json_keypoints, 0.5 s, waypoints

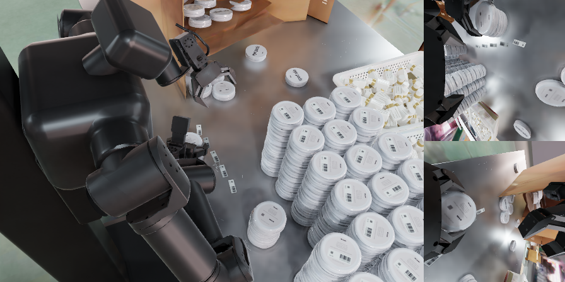R 201 125 75, 47 67 -57, 82 -57 0, 90. L 329 162 202, 41 -49 -77, 91 27 31, 106. Camera 16 -551 1016, 22 56 -80, 93 -35 1
{"right": {"points": [144.7, 44.3, 143.2, 155.6, 156.6, 74.8, 245.9, 93.9, 74.6]}, "left": {"points": [279.8, 221.3, 294.5, 386.6, 179.5, 222.1, 271.5, 144.9, 182.8]}}

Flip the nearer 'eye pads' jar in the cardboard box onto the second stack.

{"right": {"points": [144.2, 43.8, 137.4, 148.5, 160.9, 69.1, 252.3, 88.8, 68.9]}, "left": {"points": [279.8, 221.1, 294.4, 386.7, 179.4, 222.0, 271.5, 144.7, 182.6]}}
